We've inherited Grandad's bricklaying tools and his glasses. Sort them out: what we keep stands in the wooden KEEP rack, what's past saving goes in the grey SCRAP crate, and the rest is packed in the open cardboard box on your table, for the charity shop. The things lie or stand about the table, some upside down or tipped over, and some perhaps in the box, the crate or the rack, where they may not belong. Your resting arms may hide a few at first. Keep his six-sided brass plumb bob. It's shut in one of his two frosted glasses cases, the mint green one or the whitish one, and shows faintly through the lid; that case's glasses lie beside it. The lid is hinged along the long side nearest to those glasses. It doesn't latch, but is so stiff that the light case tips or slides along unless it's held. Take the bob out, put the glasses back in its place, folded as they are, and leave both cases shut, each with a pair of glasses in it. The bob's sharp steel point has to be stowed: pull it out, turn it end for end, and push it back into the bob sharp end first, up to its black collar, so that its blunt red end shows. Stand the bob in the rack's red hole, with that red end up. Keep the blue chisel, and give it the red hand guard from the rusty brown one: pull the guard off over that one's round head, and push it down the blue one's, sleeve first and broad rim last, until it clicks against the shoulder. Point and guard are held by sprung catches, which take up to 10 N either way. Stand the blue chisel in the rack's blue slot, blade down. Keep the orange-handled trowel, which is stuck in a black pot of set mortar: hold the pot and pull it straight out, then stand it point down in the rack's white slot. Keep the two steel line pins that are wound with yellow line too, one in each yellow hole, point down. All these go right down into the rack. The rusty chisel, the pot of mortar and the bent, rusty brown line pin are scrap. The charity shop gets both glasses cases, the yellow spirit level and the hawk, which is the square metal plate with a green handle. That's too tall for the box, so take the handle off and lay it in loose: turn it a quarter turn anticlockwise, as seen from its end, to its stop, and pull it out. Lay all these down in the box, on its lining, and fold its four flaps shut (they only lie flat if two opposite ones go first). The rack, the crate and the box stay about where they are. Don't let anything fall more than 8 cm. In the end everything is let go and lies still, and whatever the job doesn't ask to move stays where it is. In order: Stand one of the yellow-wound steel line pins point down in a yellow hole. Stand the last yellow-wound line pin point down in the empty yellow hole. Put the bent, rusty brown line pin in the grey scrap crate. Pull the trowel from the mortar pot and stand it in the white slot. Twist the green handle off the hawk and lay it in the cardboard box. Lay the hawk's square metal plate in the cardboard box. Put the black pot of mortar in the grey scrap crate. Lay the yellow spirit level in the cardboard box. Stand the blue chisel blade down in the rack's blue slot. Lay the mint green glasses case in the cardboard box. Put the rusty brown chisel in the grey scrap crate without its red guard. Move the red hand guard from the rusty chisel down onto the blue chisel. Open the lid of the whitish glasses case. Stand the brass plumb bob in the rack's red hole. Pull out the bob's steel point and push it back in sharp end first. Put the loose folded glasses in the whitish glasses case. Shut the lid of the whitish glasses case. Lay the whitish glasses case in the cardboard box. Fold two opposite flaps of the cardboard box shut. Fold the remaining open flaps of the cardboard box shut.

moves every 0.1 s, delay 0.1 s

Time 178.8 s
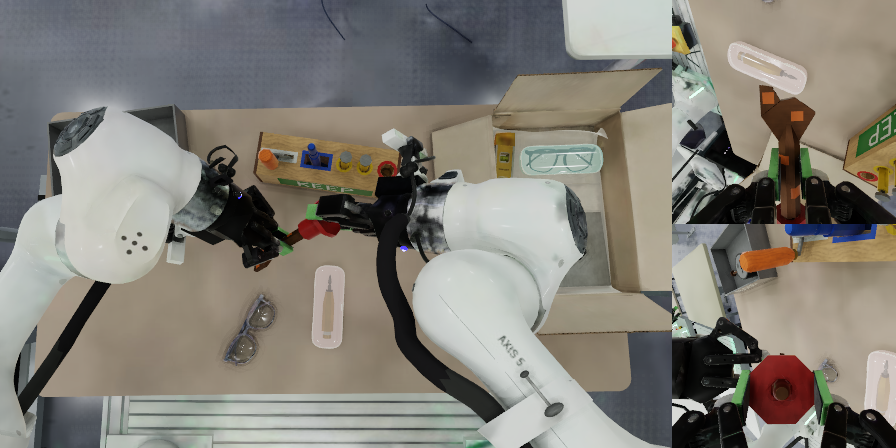C584 R494664272424564511562577481056e593597161 L480677262549582471486541590019e403598171

R511492505 L489508495
R511492505 L489508495
R509494504 L491506497
R507495503 L493505498
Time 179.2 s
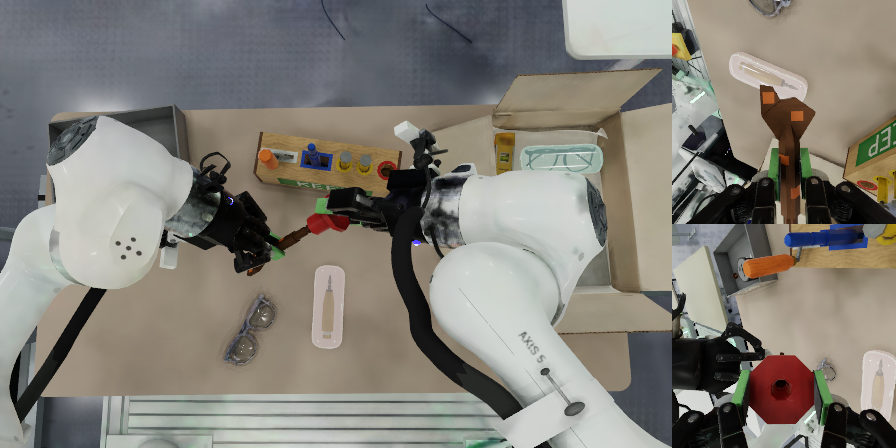C584 R499661274424564511561577481056e593597160 L476680260549582470486541590019e403598169

R504498501 L496502499
R504498501 L497502499
R505497502 L496502498
R506496502 L494504498
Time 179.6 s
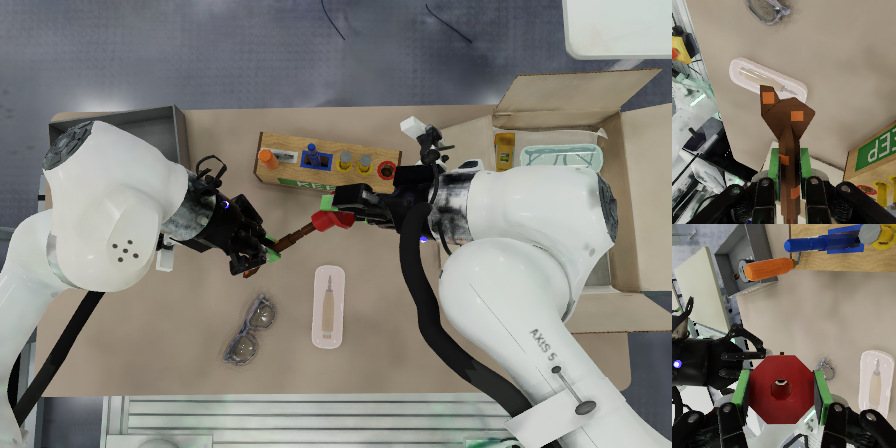C584 R500660275424564511561577481056e594597160 L475681259549582470486541590019e403597168

R506496502 L493504498
R504498501 L496502499
R502499500
hold
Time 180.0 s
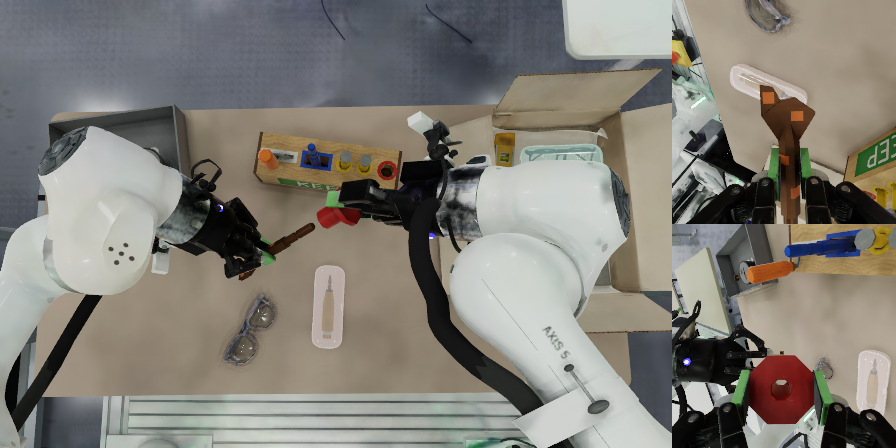C584 R502659276424564511561577482056e594597160 L473682258549582470486541590019e403597167

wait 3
R499500503503498496490 L488503508501501502490
R498500507505497492490 L475507516502501505490
R495499510506497491490 L468509522503501506490
R496501508504498494490 L481506514501501504490
